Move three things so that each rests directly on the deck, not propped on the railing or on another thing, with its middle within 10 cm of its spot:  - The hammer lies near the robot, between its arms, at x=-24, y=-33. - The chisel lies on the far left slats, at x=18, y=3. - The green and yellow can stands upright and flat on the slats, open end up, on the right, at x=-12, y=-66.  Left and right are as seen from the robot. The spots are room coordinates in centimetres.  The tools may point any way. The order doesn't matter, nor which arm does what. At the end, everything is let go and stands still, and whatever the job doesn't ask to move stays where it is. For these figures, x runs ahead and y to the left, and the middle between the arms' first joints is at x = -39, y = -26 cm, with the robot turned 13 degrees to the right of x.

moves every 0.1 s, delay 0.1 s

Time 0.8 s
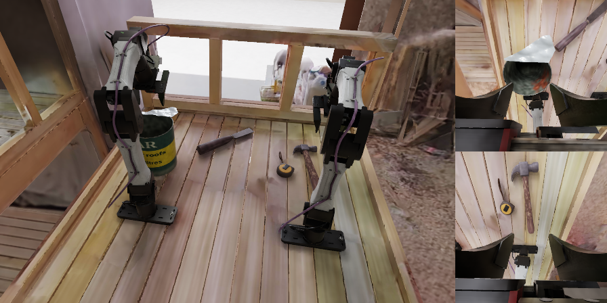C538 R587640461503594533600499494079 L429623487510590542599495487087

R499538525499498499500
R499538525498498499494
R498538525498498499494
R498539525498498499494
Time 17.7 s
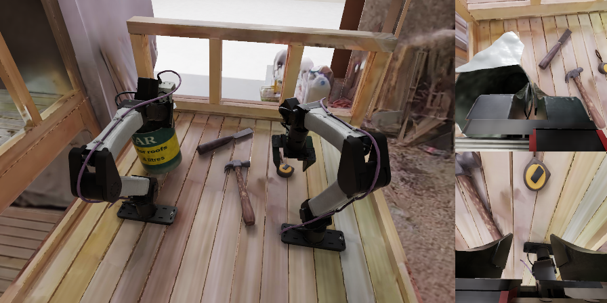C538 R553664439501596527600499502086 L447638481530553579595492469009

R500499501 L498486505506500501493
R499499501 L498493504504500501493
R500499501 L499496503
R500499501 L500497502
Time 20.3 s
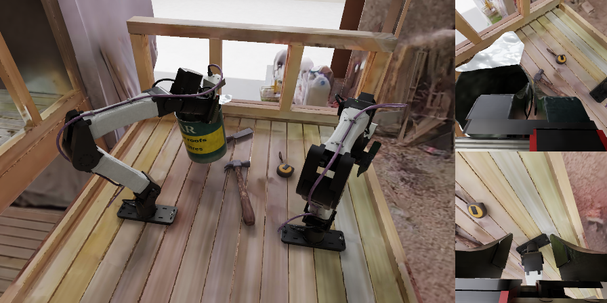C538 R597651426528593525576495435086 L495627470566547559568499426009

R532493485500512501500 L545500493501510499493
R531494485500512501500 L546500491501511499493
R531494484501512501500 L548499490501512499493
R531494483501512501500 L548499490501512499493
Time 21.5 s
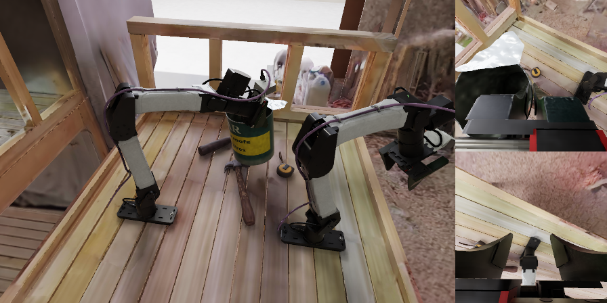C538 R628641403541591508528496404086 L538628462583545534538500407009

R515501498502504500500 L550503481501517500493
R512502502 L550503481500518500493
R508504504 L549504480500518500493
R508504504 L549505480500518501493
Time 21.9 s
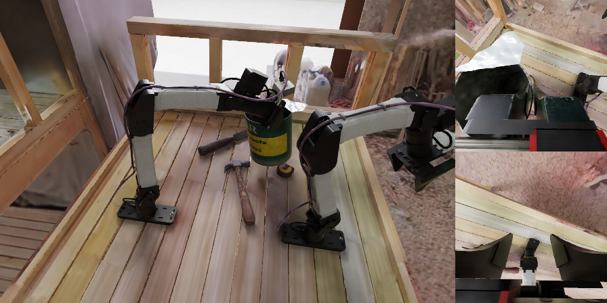C538 R630640401541591507524496403086 L553627459587544523525501403009

R508504504 L547506478500518501493
R508504504 L547508477500519502493
R508503504 L544512476500519504493
R507501503 L543515476500519505493
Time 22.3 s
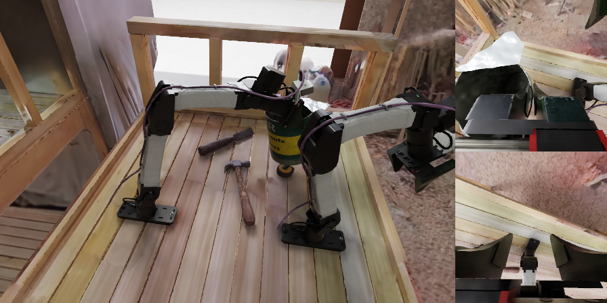C538 R631640401540591507523497403086 L569625456591541511511503401009

R505500503 L539518475499518506493
R503499502 L536519475499518506493
L533523476498517507493
L531526477498517507493
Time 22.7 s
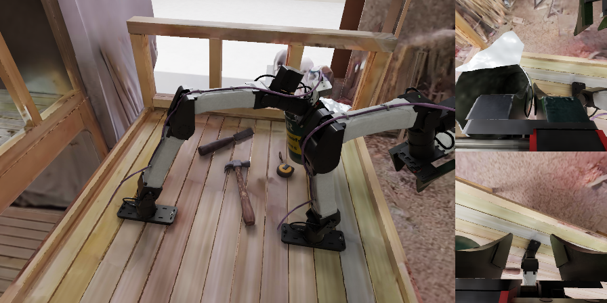C538 R632640402541591508523498403086 L583625452592540500498504400009

L528536479498514508493
L526546481497512510493
L519554483496509511493
L514556485496508511493
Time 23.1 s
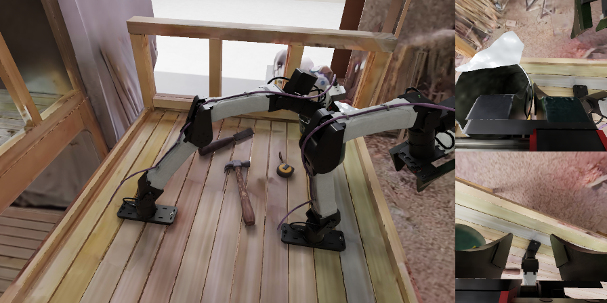C538 R632640402541591508523498403086 L594629451591540493490505401009

L507552486496506511493
L505542488496505509493
L505532489497505506493
L504526489497505505493
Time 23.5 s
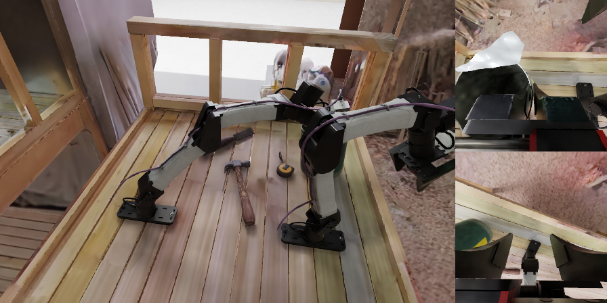C538 R632640402541591508523498403086 L598642451588547490488502401009

L504523488498505504493
L504523489498505504493
L503522488497505504493
L504523488497505504493
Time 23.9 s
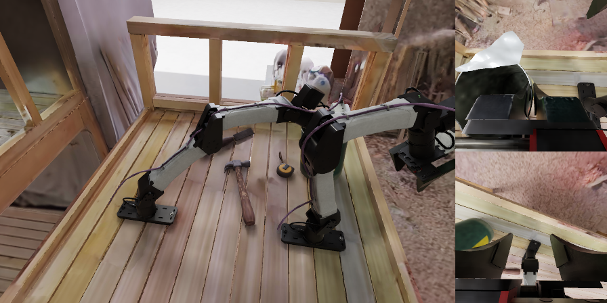C538 R632640402541591508523498403086 L598645451587548490488502401009

L504523488497505504493
L504525489497505504493
L503526489497505505493
L503526488497505505493
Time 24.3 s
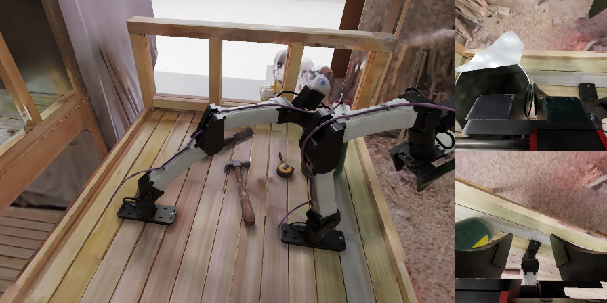C538 R632640402541591508523498403086 L599645451588547490488502401009

L502526488497505505493
L500526488497505505493
L500526488497505505493
L500526488496505505493
L500525488496504505493
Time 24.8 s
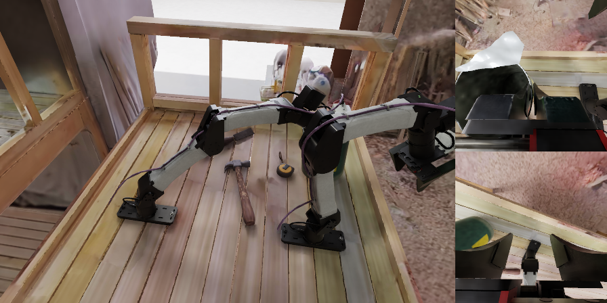C538 R632640402541591508523498403086 L600645451588547490487503401009

L500525489496504505493
L500524491496503505493
L499523493496502505493
L498520496497500505493
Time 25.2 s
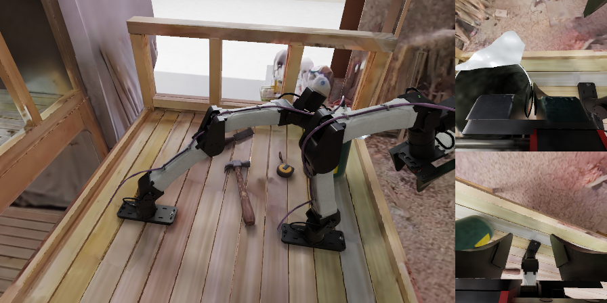C538 R632640402541591508523498403086 L600646449587547487483502401008

L497519499497500505493
L497518499497500505493
L497518500497499505493
L497518500497499505493
L497517500498499505493
L497517500498499505493
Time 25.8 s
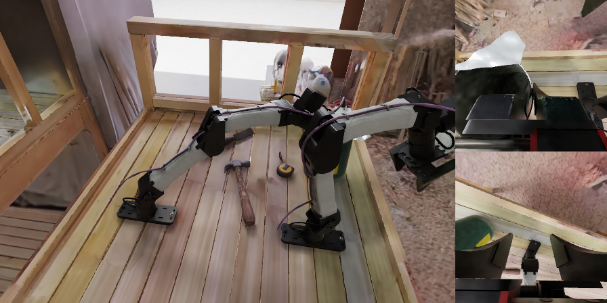C538 R632640402541591508523498403086 L601647448587547485483502402008

L497517501498499505493
L497516501498499505493
L497515501498499505493
L497515502498499505493
L497514504499498504493
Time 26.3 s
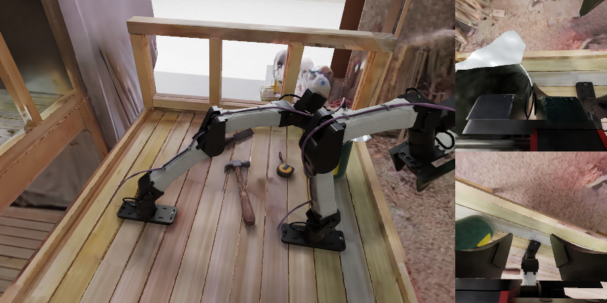C538 R632640402541591508523498403086 L601647447587547485482501402008

L496514504499499504493
L496514504499499504493
L496514504499499504493
L496514503499499504493
L496514504499499504493
L496514504499499504493
L496514504499499504493
L496514504499499504493
L498507502500499502514
L500500499500500500513
L500500500500500500540
L494500501500499504533
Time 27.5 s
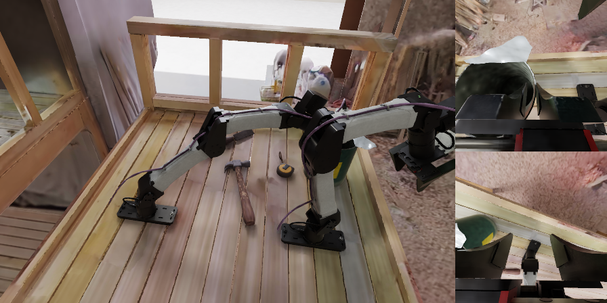C538 R632640402541591508523498403086 L603648446588544483480502402025

L492498502500498504521
L491488502500498503500
L500500500500500500500
L500500500500500500500
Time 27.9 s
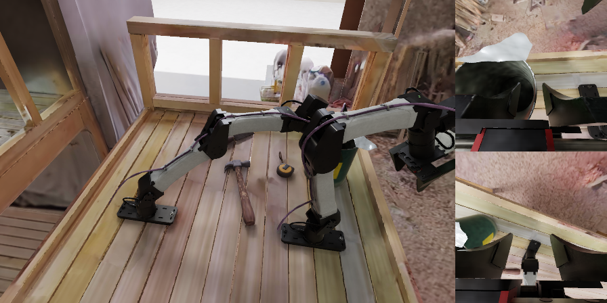C538 R632640402541591508523498403086 L604651446588543482479502402052

hold
L497501501
L495502501500498503500
L494503502500498504500
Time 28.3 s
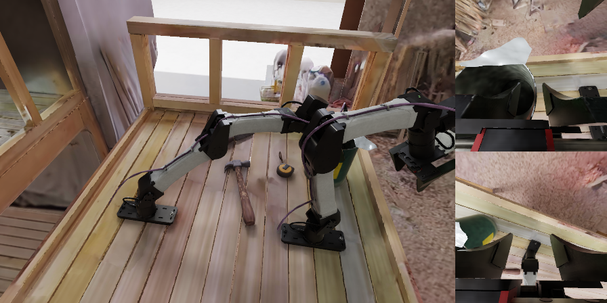C538 R632640402541591508523498403086 L605650446589540480477503403052

L493503502500498505500
L492504502499498505500
L492504502499498505500
L492497502500498504500
L492489501500498503500
L492481501501498502500
L492473501501498500500
